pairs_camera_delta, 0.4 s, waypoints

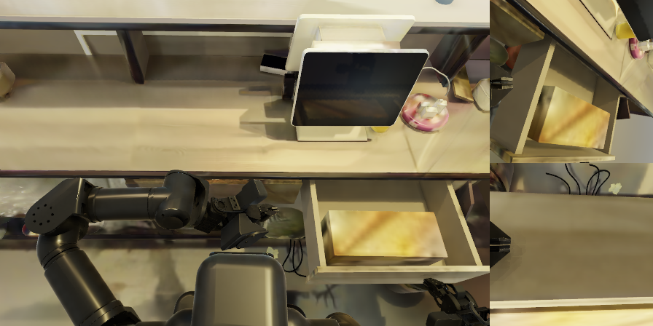R 576 375 992, -21 -28 93, 1 -96 -29, 0. L 78 139 902, 75 5 66, 36 81 -47, 0. Camera 958, 2 -51 -86

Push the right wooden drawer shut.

R: position x=-5 y=-21 z=+13 rotation rx=+0.3 ry=-0.2 rz=-0.2 | L: rotation rx=+0.1 ry=+0.0 rz=+0.0
